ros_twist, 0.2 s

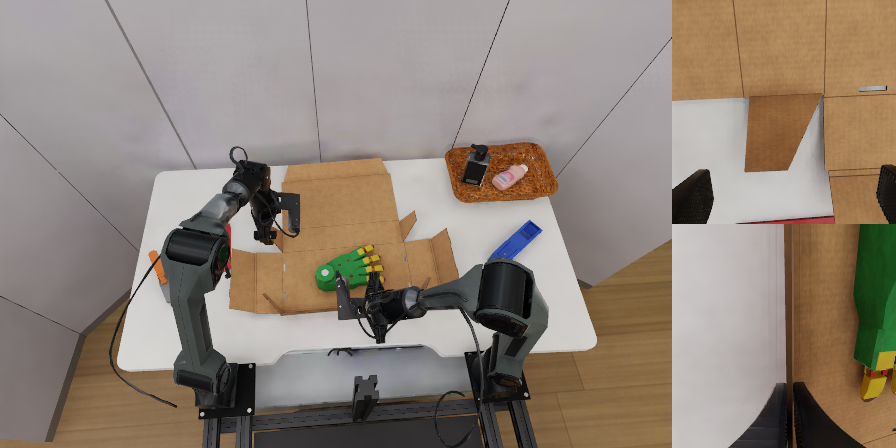R 162 -60 57, 31 0 -95, 95 4 31, 3. L 380 200 105, -2 1 -100, -100 -3 2, 90. Camera -147 23 1051, 48 0 -88, -4 -100 -2

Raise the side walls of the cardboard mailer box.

right_twist: {linear: {x: 0.035, y: -0.003, z: -0.006}, angular: {x: -0.01, y: 0.63, z: 0.00}}
right_gripper: {position: 0.000}
left_twist: {linear: {x: -0.002, y: 0.000, z: 0.002}, angular: {x: 0.00, y: 0.00, z: 0.00}}
left_gripper: {position: 0.091}
